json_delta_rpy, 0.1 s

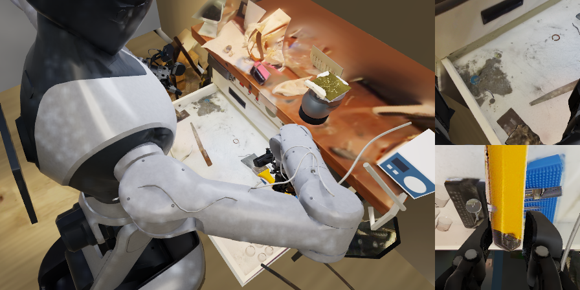R 385 -266 85, -1 -20 -98, 100 -5 0, 32. L 327 294 195, 76 -55 -34, -59 -81 0, 120. Camera -25 -457 933, 32 47 -82, 83 -56 0

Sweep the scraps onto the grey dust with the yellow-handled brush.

{"right": {"position": {"x": 0.0, "y": -2.2, "z": 0.1}, "rotation": {"roll": -0.1, "pitch": -0.1, "yaw": -0.1}, "grip": 0.00}}
